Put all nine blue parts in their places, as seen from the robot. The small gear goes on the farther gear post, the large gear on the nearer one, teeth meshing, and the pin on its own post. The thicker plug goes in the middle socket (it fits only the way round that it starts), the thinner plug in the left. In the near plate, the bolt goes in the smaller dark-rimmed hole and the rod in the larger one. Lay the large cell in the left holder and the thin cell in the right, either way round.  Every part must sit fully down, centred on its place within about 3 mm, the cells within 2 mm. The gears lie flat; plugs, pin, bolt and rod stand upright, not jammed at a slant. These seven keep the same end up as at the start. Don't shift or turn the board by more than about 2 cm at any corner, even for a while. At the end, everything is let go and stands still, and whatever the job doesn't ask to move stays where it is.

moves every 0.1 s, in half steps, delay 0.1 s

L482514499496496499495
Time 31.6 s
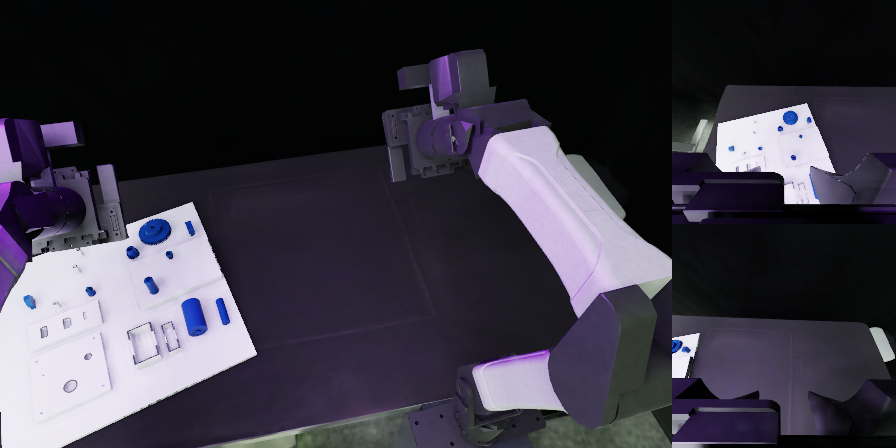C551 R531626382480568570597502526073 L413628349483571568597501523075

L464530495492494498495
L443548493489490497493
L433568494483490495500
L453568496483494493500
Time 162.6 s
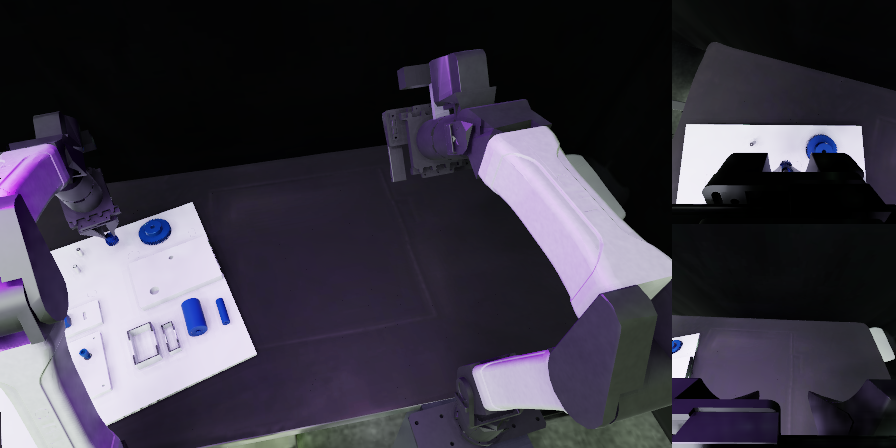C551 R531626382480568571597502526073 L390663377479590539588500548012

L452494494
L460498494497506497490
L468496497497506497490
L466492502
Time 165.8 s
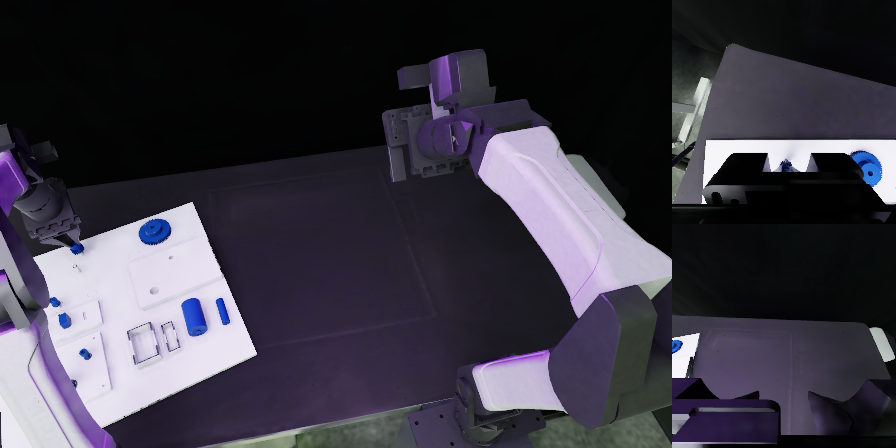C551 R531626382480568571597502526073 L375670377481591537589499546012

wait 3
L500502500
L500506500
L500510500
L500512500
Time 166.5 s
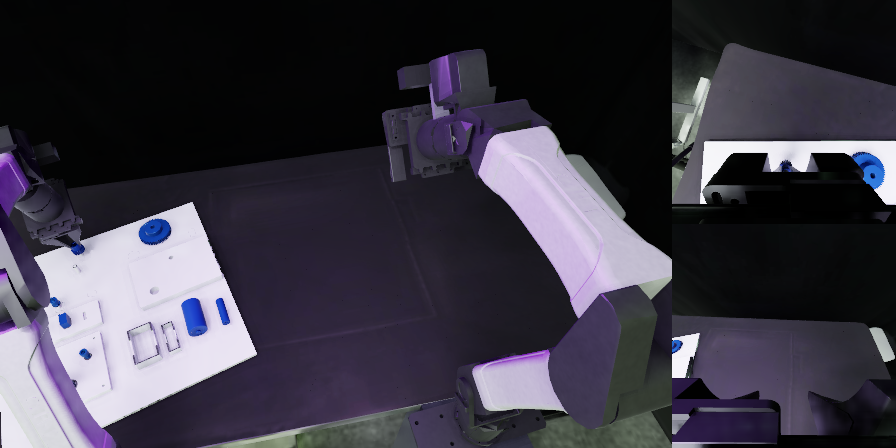C551 R531626382480568571597502526073 L375671377481591537589499546012

L500514500
L500516500
L500516500
L500514500
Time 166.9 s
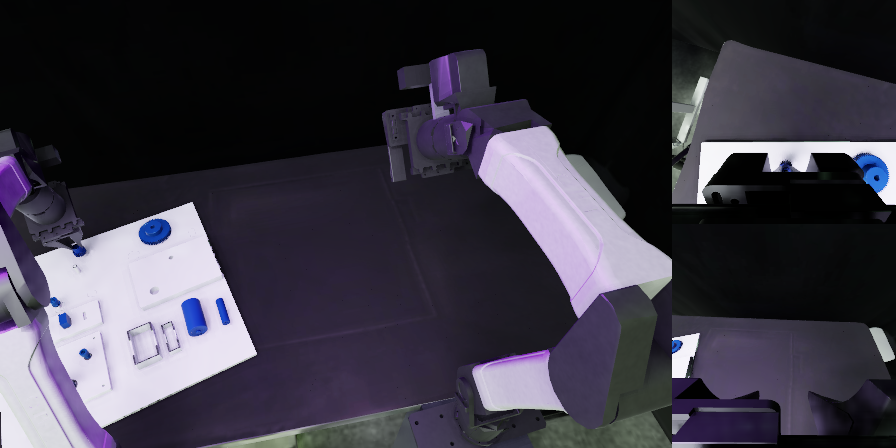C551 R531626382480568571597502526073 L375673377481591537589499546012

L500510500500500500516
L501506498500500500516
L501504498500500500515
hold
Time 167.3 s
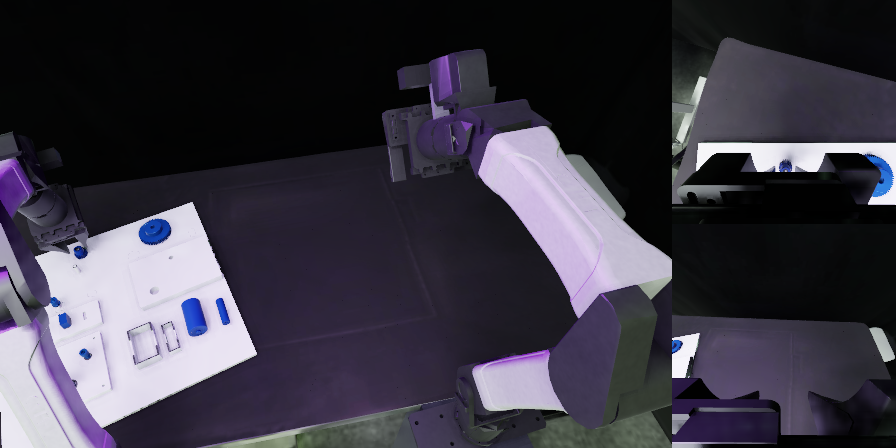C551 R531626382480568571597502526073 L376674377481591537589499546027

hold
hold
hold
L496480505502500501500
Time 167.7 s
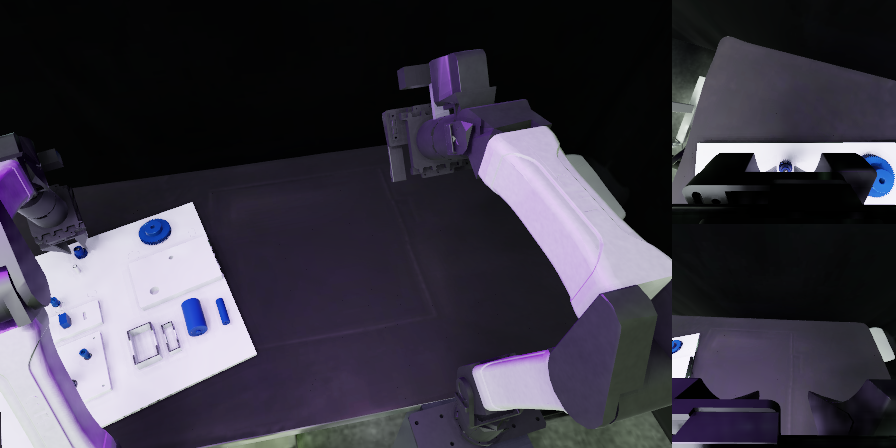C551 R531626382480568571597502526073 L376674377481591537589499546026

L493460510505500504500
L496444505502500501500
L500432500
L522424503500502500505
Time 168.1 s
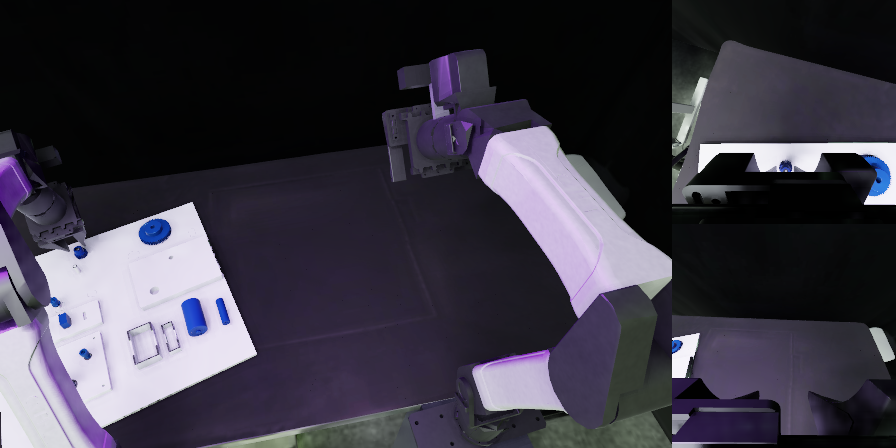C551 R531626382480568571597502526073 L375670378481591538589499546026

L543424503498502499505
L570434509498504499509
L590442519502504501506
L576450517
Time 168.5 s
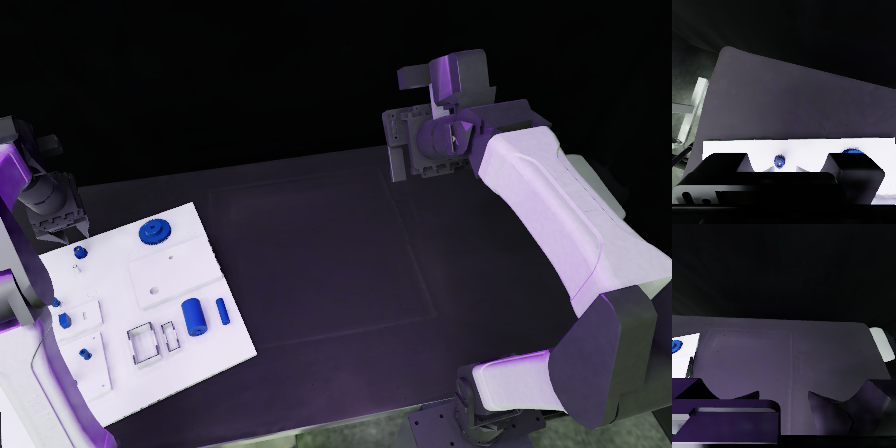C551 R531626382480568571597502526073 L382667379484592536590499543038

L575456516503500503506
L570466511503498503506
L553470503
L557476505503496503506
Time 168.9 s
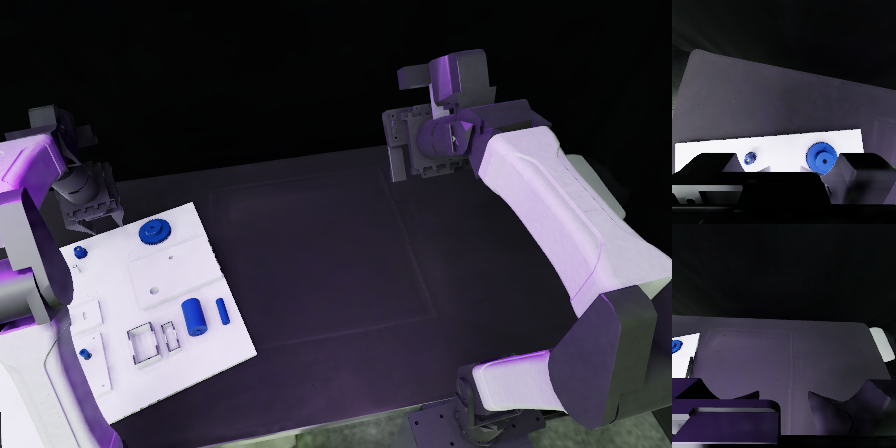C551 R531626382480568571597502526073 L394667383486592537592498539045

L557474513505498504506
L554476514507498506500
L545472518508498507500
L533474514509496505500
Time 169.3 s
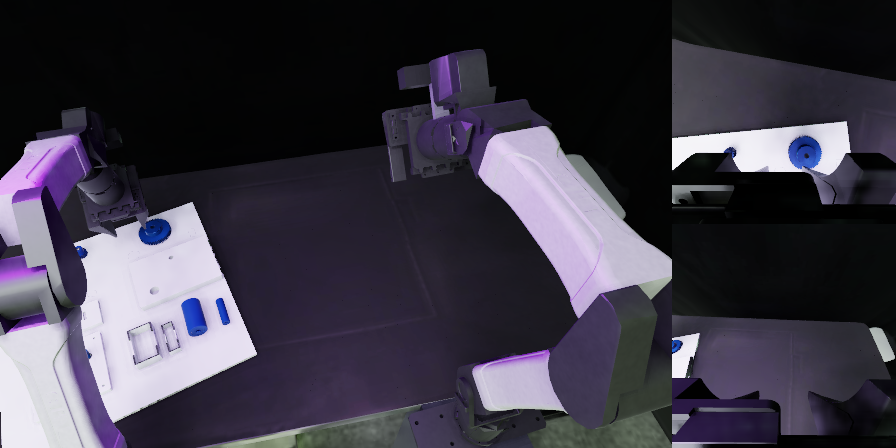C551 R531626382480568571597502526073 L403669384488593535593498537050

L523472513509494505500
L517472513509494505500
L516472511508494507500
L517474512508494507500
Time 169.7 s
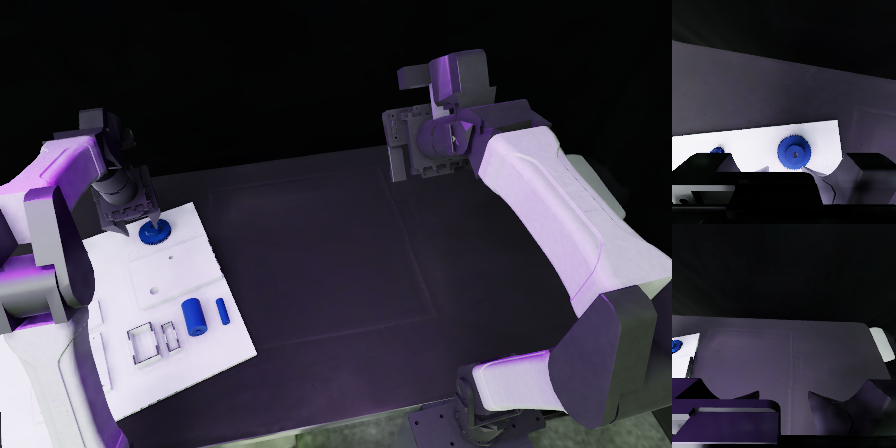C551 R531626382480568571597502526073 L406669385487592536593498538050

L518478510507494504500
L518478510507494504500
L514476510507494504500
L508476509507496504500
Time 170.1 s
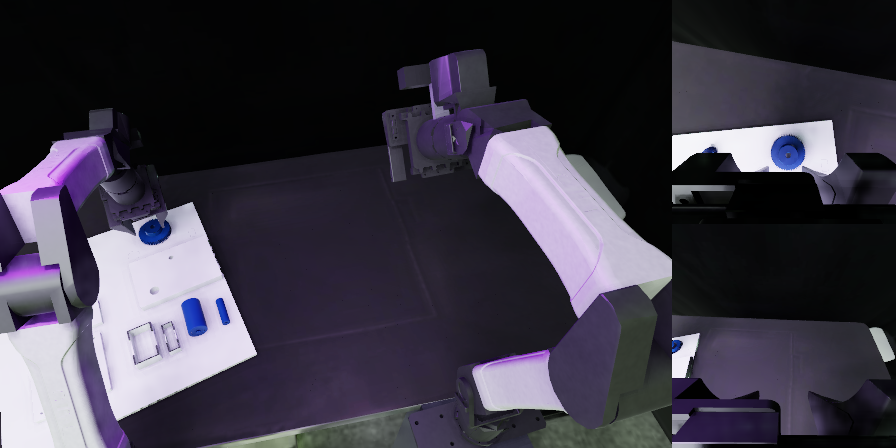C551 R531626382480568571597502526073 L409670386487592537592498538050

L505476506507496504500
L503476505505496504500
L501476502505496504500
L501474504505496504500
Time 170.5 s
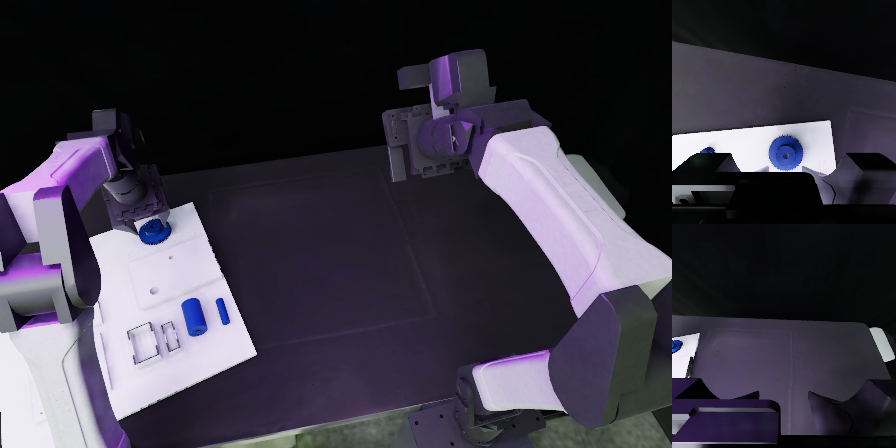C551 R531626382480568571597502526073 L410670386486592537592498538050

L501474504505496504500
L501476504505498504500
L501476504
L499482502
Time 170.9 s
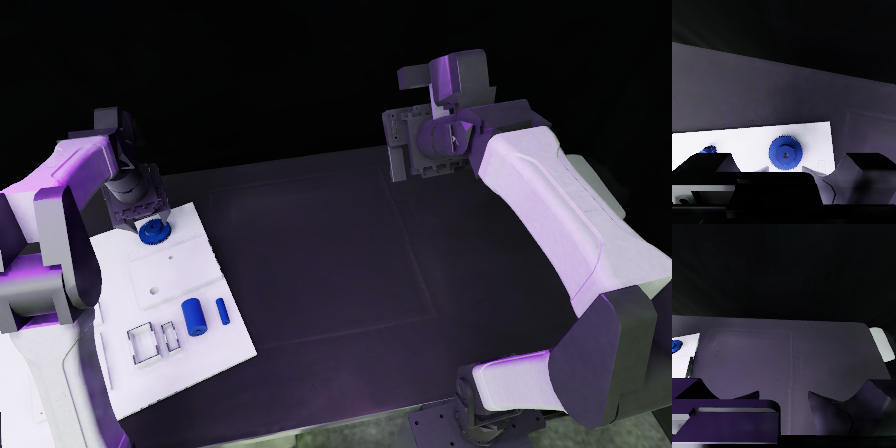C551 R531626382480568571597502526073 L410668387484591538592499539050

L499490502
hold
hold
hold
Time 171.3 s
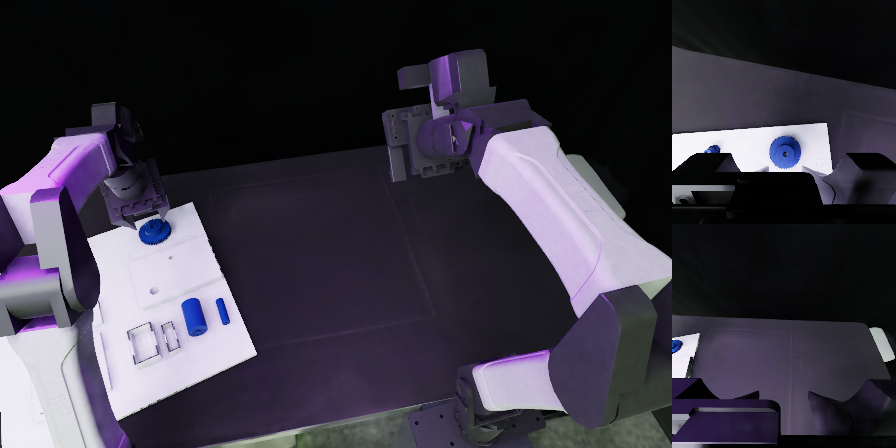C551 R531626382480568571597502526073 L410667387484591539592499540050

hold
L496514505
L493522510
L492530512
L489536516
L492540512
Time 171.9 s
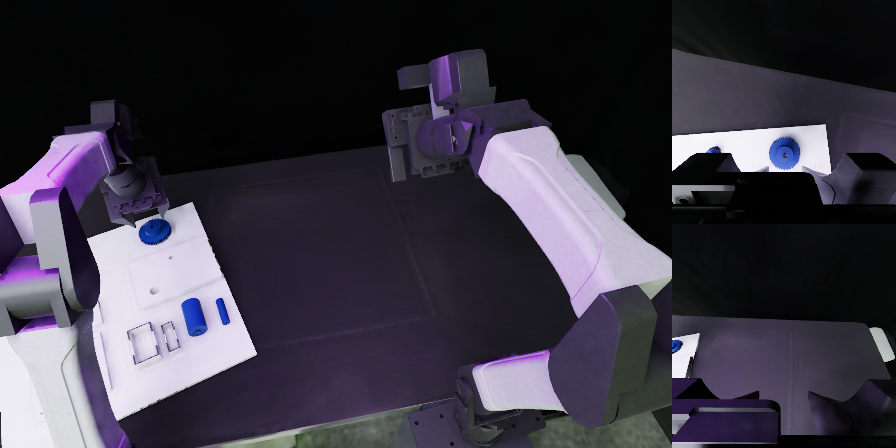C551 R531626382480568571597502526073 L410666388484590540592499540050

L493546510
L493548510
L493548510
L493546510
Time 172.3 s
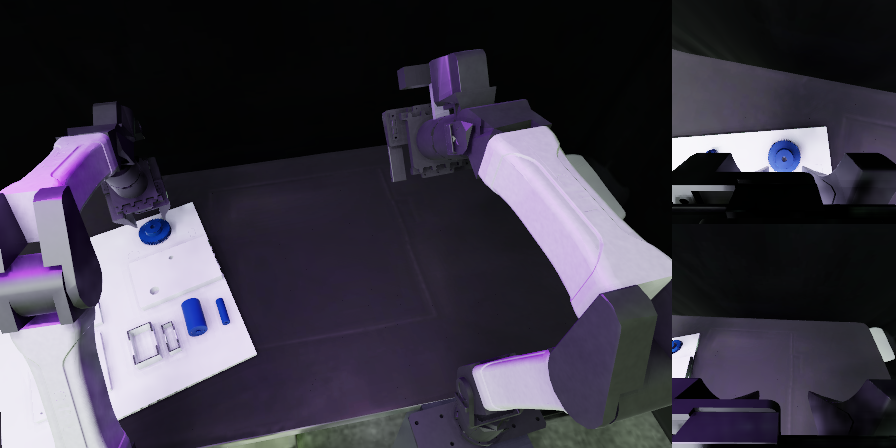C551 R531626382480568571597502526073 L409668389484590540592499540050

L493544508
L494544507
L494542507
L494540505
